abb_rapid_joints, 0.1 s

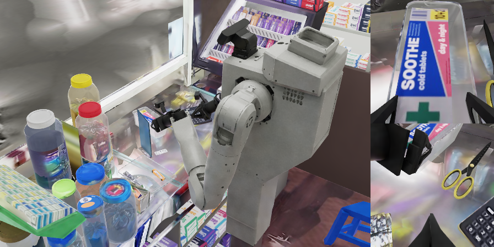R joints -13 -69 52 133 -69 -19 -36, 438 -167 110, 74 34 -58, 42 -91 0, 0. L joints 8 6 -36 -104 32 46 -39, 583 -58 67, 80 -17 -58, -21 -98 0, 73. Camera -562 1294 1275, 48 -67 -56, -81 -58 0
T_ROB_R: MoveAbsJ [-13.2,-69.4,52.0,133.4,-68.8,-19.1,-36.0], vmax, fine, tool0;
T_ROB_R: g_MoveTo 0.0;
T_ROB_L: MoveAbsJ [7.9,6.3,-36.2,-103.6,32.0,46.2,-38.7], vmax, fine, tool0;
T_ROB_L: g_MoveTo 73.0;

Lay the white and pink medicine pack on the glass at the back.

T_ROB_L: MoveAbsJ [8.8,5.8,-36.5,-102.7,32.4,46.2,-39.4], vmax, fine, tool0;
T_ROB_L: g_MoveTo 32.2;
